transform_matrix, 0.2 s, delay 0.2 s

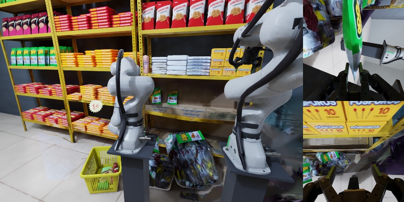R 348 -365 935, 47 0 -88, -3 -100 -2, 91. L 173 272 386, -10 -93 -35, 9 -36 93, 29. Camera -731 19 1032, 93 22 -29, 23 -97 -1
right matrix: 0.883 -0.033 0.469 0.348 -0.037 -0.999 -0.001 -0.365 0.468 -0.017 -0.883 0.935; gripper: 0.091
left matrix: 0.991 0.094 -0.096 0.173 -0.056 -0.363 -0.930 0.272 -0.122 0.927 -0.354 0.386; gripper: 0.029

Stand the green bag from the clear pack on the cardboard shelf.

left matrix: 0.992 0.085 -0.097 0.177 -0.060 -0.362 -0.930 0.267 -0.114 0.928 -0.354 0.395; gripper: 0.028
